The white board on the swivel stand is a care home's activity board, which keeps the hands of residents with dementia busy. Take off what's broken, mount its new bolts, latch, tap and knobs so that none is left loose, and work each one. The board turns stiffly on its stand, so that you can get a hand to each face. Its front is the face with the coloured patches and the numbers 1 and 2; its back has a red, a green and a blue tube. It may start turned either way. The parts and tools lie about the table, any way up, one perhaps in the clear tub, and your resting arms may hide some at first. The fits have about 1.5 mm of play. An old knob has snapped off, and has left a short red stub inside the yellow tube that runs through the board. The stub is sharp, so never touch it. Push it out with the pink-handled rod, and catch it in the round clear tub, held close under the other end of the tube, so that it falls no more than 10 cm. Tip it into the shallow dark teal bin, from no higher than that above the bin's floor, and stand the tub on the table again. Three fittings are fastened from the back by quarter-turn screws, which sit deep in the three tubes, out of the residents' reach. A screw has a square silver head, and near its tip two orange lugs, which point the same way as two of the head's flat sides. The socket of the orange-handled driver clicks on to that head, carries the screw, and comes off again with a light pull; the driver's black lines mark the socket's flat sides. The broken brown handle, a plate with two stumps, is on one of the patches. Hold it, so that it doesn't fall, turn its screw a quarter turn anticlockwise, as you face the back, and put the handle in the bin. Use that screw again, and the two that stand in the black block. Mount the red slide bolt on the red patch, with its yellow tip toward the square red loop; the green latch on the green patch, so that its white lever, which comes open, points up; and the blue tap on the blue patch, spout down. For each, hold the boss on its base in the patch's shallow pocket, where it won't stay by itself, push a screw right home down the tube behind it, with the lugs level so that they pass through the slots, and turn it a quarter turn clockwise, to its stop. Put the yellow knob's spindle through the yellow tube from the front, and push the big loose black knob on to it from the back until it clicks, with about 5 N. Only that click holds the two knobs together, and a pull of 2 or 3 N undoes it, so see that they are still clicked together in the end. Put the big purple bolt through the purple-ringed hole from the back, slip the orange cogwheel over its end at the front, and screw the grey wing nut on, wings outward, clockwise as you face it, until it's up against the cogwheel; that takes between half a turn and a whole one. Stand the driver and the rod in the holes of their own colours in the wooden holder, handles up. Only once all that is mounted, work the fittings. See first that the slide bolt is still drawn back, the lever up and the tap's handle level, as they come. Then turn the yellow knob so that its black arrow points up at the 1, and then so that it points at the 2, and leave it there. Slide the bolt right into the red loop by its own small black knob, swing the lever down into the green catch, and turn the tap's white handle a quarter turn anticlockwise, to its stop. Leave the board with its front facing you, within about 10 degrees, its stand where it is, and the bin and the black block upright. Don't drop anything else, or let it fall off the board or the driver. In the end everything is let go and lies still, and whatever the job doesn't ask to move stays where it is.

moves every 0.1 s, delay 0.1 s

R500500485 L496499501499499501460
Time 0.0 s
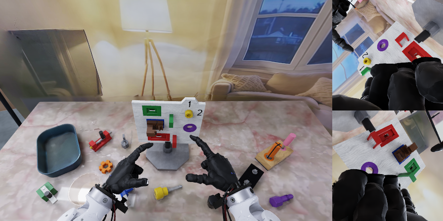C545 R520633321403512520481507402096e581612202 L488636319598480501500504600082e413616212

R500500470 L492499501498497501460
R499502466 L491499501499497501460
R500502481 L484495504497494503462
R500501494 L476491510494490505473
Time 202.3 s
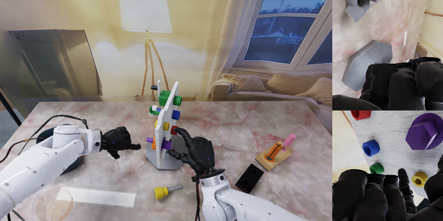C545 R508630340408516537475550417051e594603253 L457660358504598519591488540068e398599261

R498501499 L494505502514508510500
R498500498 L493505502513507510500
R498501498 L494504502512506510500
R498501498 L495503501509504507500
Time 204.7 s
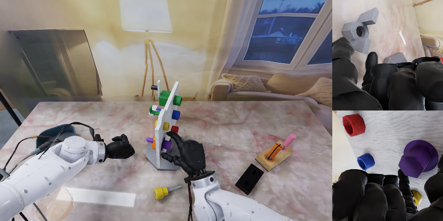C545 R502636341408515536476550417051e586608255 L453673364489587548598500522027e402600265

R499502501 L500507503
Re497504496 L500505503
Re497504495 L500504502
R501501502 L501503502
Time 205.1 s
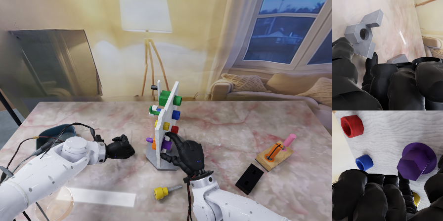C545 R501637341408515535476550417051e586608255 L453675365489587547597501522027e404601266

R501500501 L501502501
hold
hold
hold
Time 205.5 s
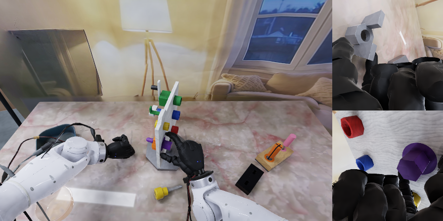C545 R501637342408515536476550417051e585609254 L453675366489587547598501522027e404601266

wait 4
R500500500500500500460 L500500500500500499472
R500500500500500500460 L500500500500500499472
R500500500500500500473
R500500500500500500478
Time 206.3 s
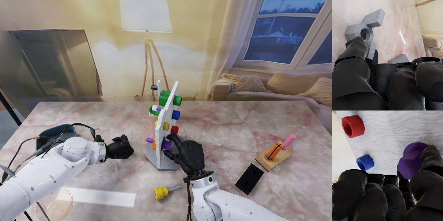C545 R501637342408514536476550417025e585609254 L453675366489587547598500522005e404601266

R500500500500500500478
R500500500500500500478
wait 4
L500496500
L501492500
L501485500499499500498
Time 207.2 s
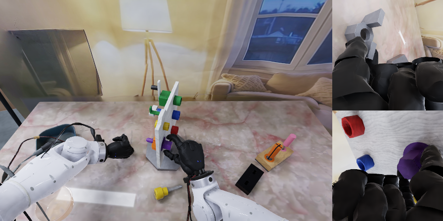C545 R501637342408514536476550417025e585609254 L453674366490588547598500522005e404600266

L501481499498498500498
L502478499495496498498
L503479498493494497498
L504483498490491497498
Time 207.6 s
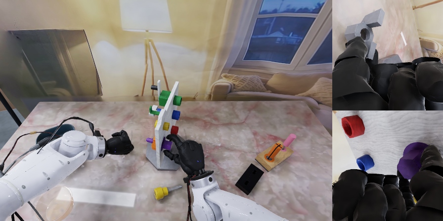C545 R501637342408514536476550417025e585609254 L454666365489592538595499530005e401599265

L505487497488490496498
L506488497487489496498
L506489498487489496498
L507488498487489495498
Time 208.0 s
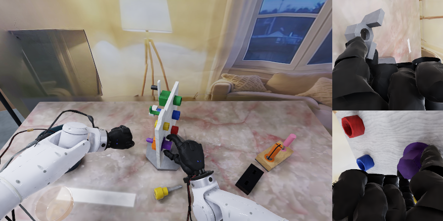C545 R501637342408514536476550417025e585609254 L456662364489597519590501543005e401599265

L506489498487488496498
L506489499487488496498
L507489498487489495498
L506489498487489495498
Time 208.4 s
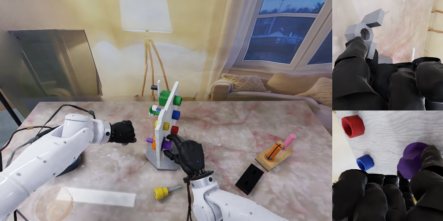C545 R501637342408514536476550417025e585609254 L458658363494600498582506557005e405601267

L506489498486488496498
L507489498486488496498
L506489499487488495498
L505490499487488495498e508498509
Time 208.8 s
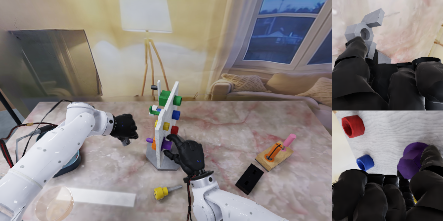C545 R501637342408514536476550417025e585609254 L461654361504597475570515570005e411603269

L505491498486488495498e505494511
L501491499487489498498
L503490500487489497498
L505489500487488495498
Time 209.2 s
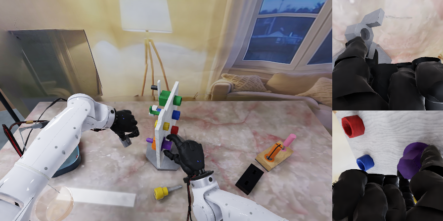C545 R501637342408514536476550417025e585609254 L462651360514590459560525576005e414602272

L504488500487488495498e500488513
L504489499486488496498e496485513
L499491499486489499498
L502491499486489497498
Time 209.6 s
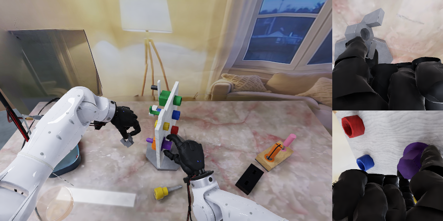C545 R501637342408514536476550417025e585609254 L464647359528579445549538579005e417599277

L504490499487488496498
L504490499487488496498
L504490499486488496498
L504490499486488496498
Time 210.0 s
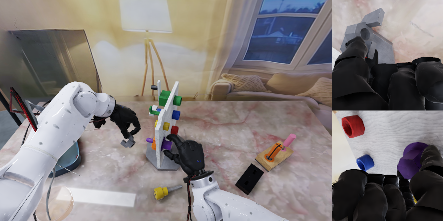C545 R501637342408514536476550417025e585609254 L466643358543565437538551577005e420597280

L504489499486488496498
L504489499486489496498
L504489499487489496498
L504490499487488496498
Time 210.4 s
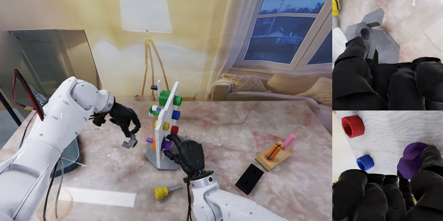C545 R501637342408514536476550417025e585609254 L468639357557548434528564571005e422595283

L504490498486488495498
L504491498487490496498
L503492499489491497498e497493504
L503494499493494498498e494494502
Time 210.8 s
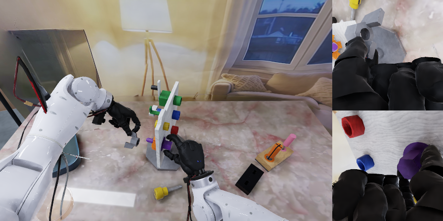C545 R501637342408514536476550417025e585609254 L471635356570532436523575562005e424593284

L498498500496496500498
hold
hold
hold
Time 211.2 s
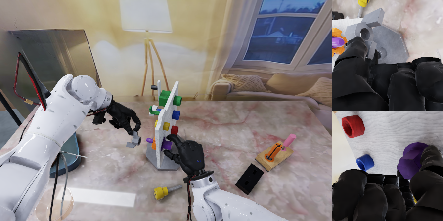C545 R501637342408514536476550417025e585609254 L470635356572529437521577560005e423592285

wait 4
L509494500501501500498
L518487501501502500498
L515489501
L506495501
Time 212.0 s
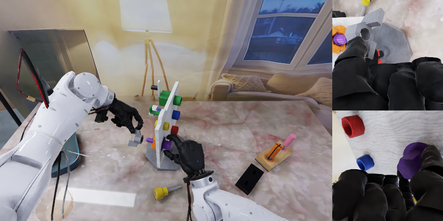C545 R501637342408514536476550417025e585609254 L475632356571530437522577560005e424592286

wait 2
L501500500
L502500500501500501498
L504500499
L507501498
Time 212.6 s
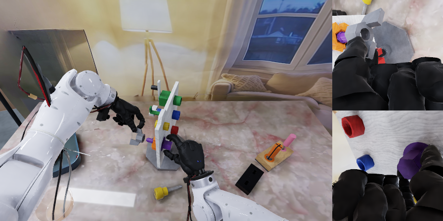C545 R501637342408514536476550417025e585609254 L475631356571531437521576561005e424592286

L507502497501499500498
L508501497e495501497
L506501498e494498499
L504502498
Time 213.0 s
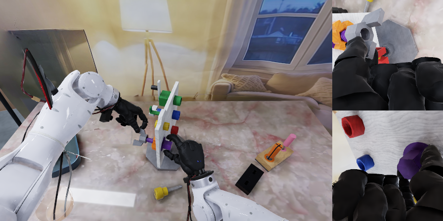C545 R501637342408514536476550417025e585609254 L478632355572531438521576562005e423593285

L507500499
L506500499
L507500498
L508501498
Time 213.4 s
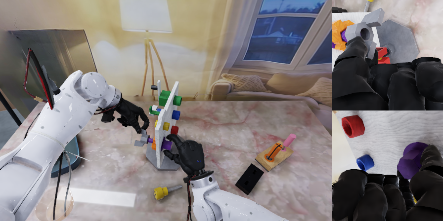C545 R501637342408514536476550417025e585609254 L479632355572531438520576562005e423593285

L507501498
L507500498
L508500498e497498501
L507500498e497497501
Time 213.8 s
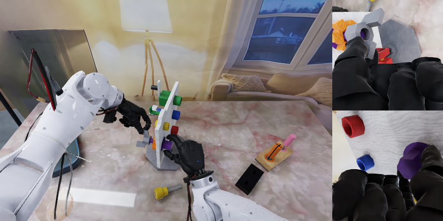C545 R501637342408514536475550417025e585609254 L482632354572531438521576562005e423593285

L504500499
L505499499
L506500499
L505500499
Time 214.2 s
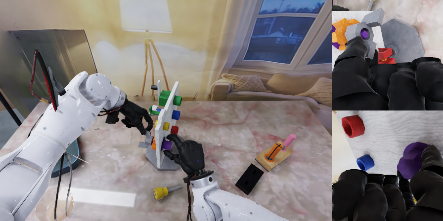C545 R501637342408514536476550417025e585609254 L483632354572532438520576562005e423593285

L504500499
L503500500
L502500500
L502500500
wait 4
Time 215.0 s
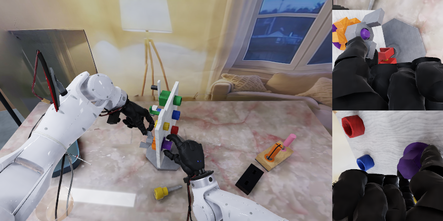C545 R501637342408514536475550417025e586609254 L484632354572532438520576562005e422593284

hold
R500500500497500501490 L500499499504500499498
R499501501494500502490 L501499498507500498498
R498501500489500503490 L500498496513500497498
R499501500485500504490 L501498495517500496498
R500500499484500504490 L501499493518500495498
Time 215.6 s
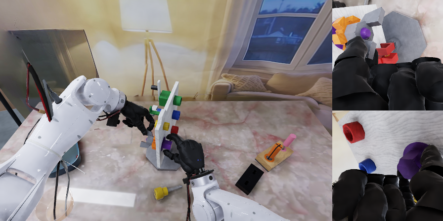C545 R501637342407515534473537411025e588608253 L484631353573539444523563574005e417597278

R501500498484500504490 L500499493518500494498
R502500498484500504490 L500499493518501494498
R501500498484500504490 L499499493517501495498
R500500498484500504490 L498500493517500495498
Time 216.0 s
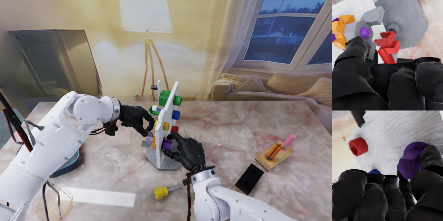C545 R502637342406517530471510405025e593605251 L484630351577547457528537589005e410604266

R499500498484499504490 L498500493518500495498
R498501499485499504490 L499501492518500495498
R497501499485500505490 L499501493517500496498
R497501499484500505490 L499502492517500496498
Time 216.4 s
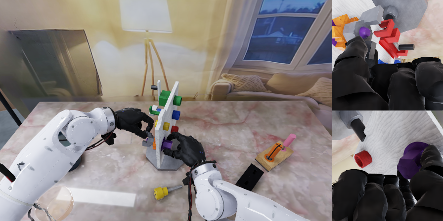C545 R501637342405516527471487405025e595603251 L484629350581551470529510595005e405608256

R498501498484499504490 L498502492517501495498
R500500498484499504490e503499496 L498503492516501495498
R500500498484499504490e503499496 L498503493516500495498
R500500498484500505490 L498504493517500495498e502508478
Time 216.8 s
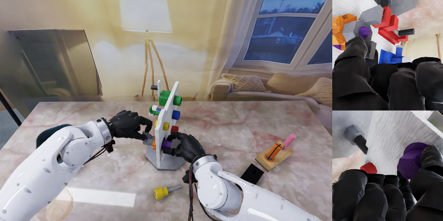C545 R501637342404516522473464411025e596602251 L484629348584551483529483594005e404610248

R498500498484500505490 L498504493517500495498
R496500498484500504490 L498505494516500495498
R495500499484499504490 L499505494517500495498
R495500498484499505490 L500506495517500495498
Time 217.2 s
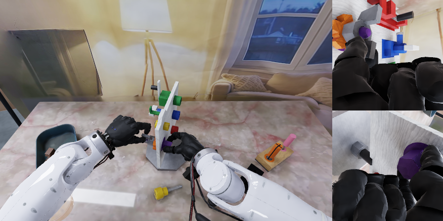C545 R501637342403515520475446420025e596602252 L483629346588548495527459587005e405612242

R496500498484499505490 L502507495516500495498
R497500497484499505490 L502508495516500495498
R497500497484499505490 L501508494516500495498
R497500497484499505490 L500507494516500496498
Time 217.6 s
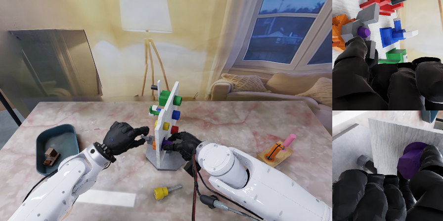C545 R501637342402512517480426436024e595601255 L482630344591540508522434572005e408615241

R495500497484499505490 L499507495516500496498
R494500498483499505490 L500507496517501496498
R493500498483499506490 L502508498517501496498
R495500497484499506490 L503508499517500496498
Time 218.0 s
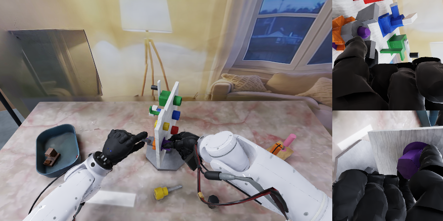C545 R501637342401509515486412454024e594600258 L482632343594529517517416552005e414616245

R496499496484499505490 L502508499517500496498
R497499496486499504490 L502508499513501497498
R495499496489499504490 L501508499508501498497
R494500496494499503490e501494507 L501507500503500500497
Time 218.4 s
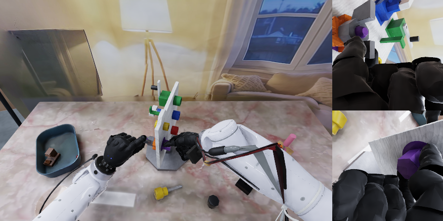C545 R501637342401507514489406467023e593600261 L482632342596520521511407536006e419617250

R493500496497499502490e502494505 L501507500
R493500496 L500506499
R495499495 L500506499
R500500500500500500490 L500500500500500500496
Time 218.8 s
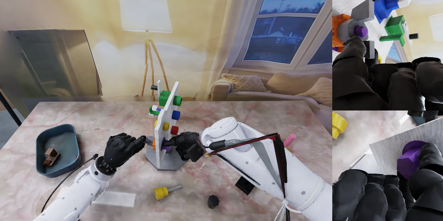C545 R501637342401506514490405469023e593598262 L482632342596520522511407535006e420617252

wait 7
R500500499500500500530
R500500499500500500530
R499500500500500500522
hold
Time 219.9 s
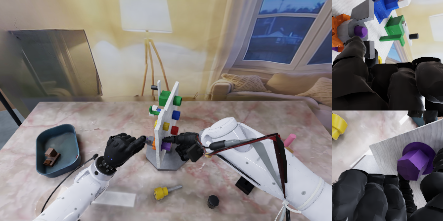C545 R501637342401506514490405470046e593598262 L482632342596519522511407535006e420617252

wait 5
R503498502
R505498504
R511496506502500499500
R516495507504500498500e513485502
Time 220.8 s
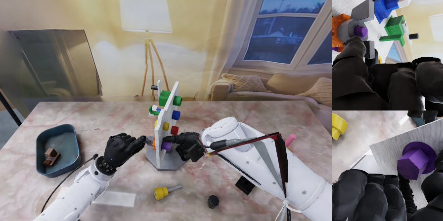C545 R502637342401506513490405469046e595597262 L482632342596519522511407535006e420617252

R517493506508500496500e516484499
R516493503511500495500
R510492498515500494500
R507494494517500493500
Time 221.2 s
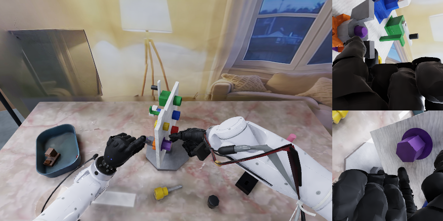C545 R508633344402511515483414452047e600593259 L482632342596519522511407535006e420617252

R503494490517499493500
R503495490517499492500
R502495490518499492500
R502495490517499493500
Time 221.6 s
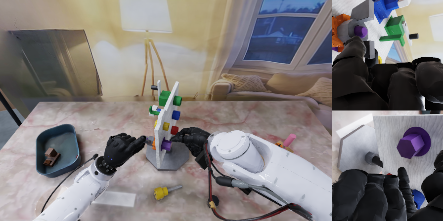C545 R509630341403517518475431432047e603592255 L482632342596519522511407535006e420617252

R503496490517499493500
R503495491517499492500
R503495490517499492500
R503495491517499493500
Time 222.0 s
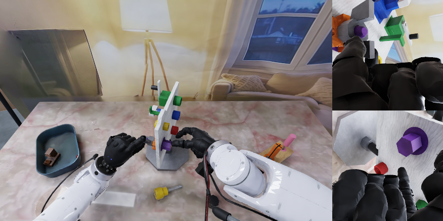C545 R510628338405523522470454417047e606591251 L482632342596519522511407535006e420617252

R503496491517500493500
R503497492517500493500
R501498493517499493500
R501500495517499492500
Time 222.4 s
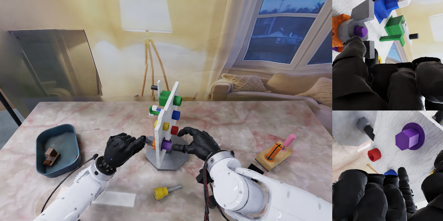C545 R511626336407525527467477408047e606592249 L482632342596519522511407535006e420617252

R500502498517500492500
R498503500517500493500
R497504501517499493500
R497505501517499493500
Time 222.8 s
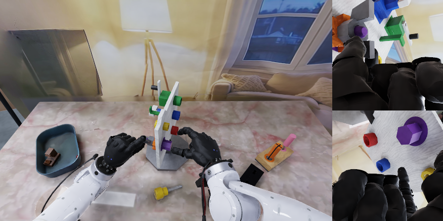C545 R510626336410528534467508406047e604595249 L482632342596519522511407535006e420617252

R498505502517500493500
R497505502517500492500
R497505503517500492500
R498505503518500493500
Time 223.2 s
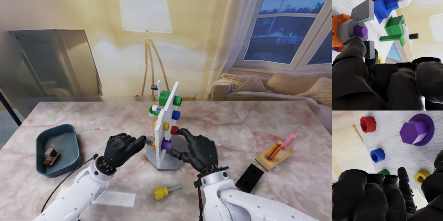C545 R509627336413527541470535411047e600598250 L482632342596519522511407535006e420617252

R498504503518500493500
R498505503517500492500
R497504504518500492500
R498503505518500492500e485512502
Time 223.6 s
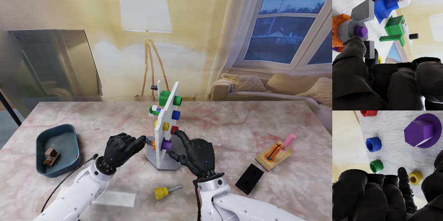C545 R508628337415525546474557422047e596602252 L482632342596519522511407535006e420617252

R498503504516500493500e487511501
R500503504514501495500
R500502503510500496500
R500501503506500497500
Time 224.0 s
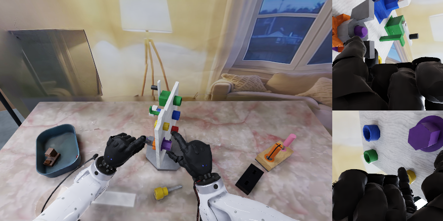C545 R507629338417523550480572434047e592605253 L482632342596519522511407535006e420617252

R500499502503500498500
hold
Re499503497
Re499503497
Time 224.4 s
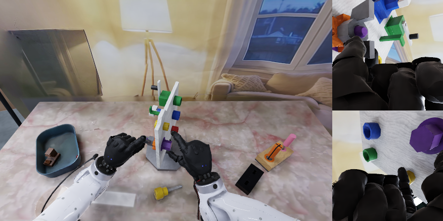C545 R506629338417524550482574436047e591605254 L482632342596519522511407535006e420617252

R501499501
hold
hold
R499501501
R497503502
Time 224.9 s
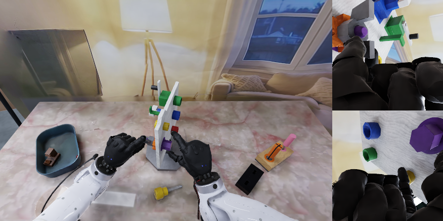C545 R507629338417523551481574436047e590606253 L482632342596519522511407535006e420617252

R495508504501501500500
R493510505
R495508503
R496506502e491508495
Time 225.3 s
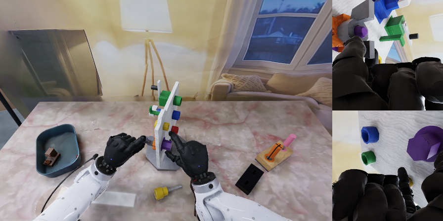C545 R504632340418523552481575437047e587608254 L482632342596519522511407535006e420617252

R496507503e490509494
R497508504
R498506503
R497506502
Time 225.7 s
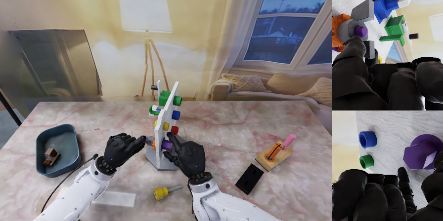C545 R503635341418523552481575436047e583611253 L482632342596519522511407535006e420617252

R496506502
R497505502
R498503501
R498502501e494506495
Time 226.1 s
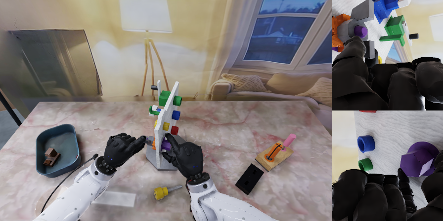C545 R501636342417523552481575437047e581612253 L482632342596519522511407535006e420617252

Re495505494
R501502501
R501502500
hold
